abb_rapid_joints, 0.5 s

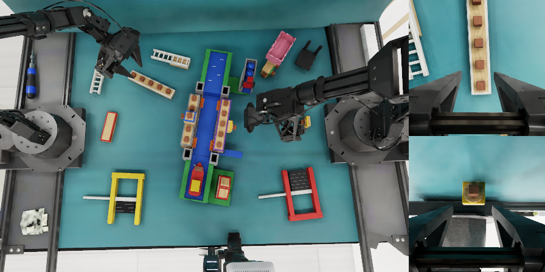R joints -8 17 36 -4 82 -4, 37 -291 49, -2 -71 -71, 100 -3 0, 49. L joints 56 5 38 -36 52 111, 204 215 66, -24 -40 -89, -86 51 0, 40. Camera -164 7 800, 21 0 -98, -2 -100 0
T_ROB_R: MoveAbsJ [-8.1,16.6,36.2,-4.0,82.2,-3.6], vmax, fine, tool0;
T_ROB_R: g_MoveTo 48.9;
T_ROB_L: MoveAbsJ [56.1,4.6,37.9,-36.3,51.9,111.1], vmax, fine, tool0;
T_ROB_L: g_MoveTo 40.3;

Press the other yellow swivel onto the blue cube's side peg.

T_ROB_R: MoveAbsJ [-8.6,17.5,40.7,-4.3,76.6,-3.0], vmax, fine, tool0;
T_ROB_R: g_MoveTo 49.1;
T_ROB_L: g_MoveTo 42.2;
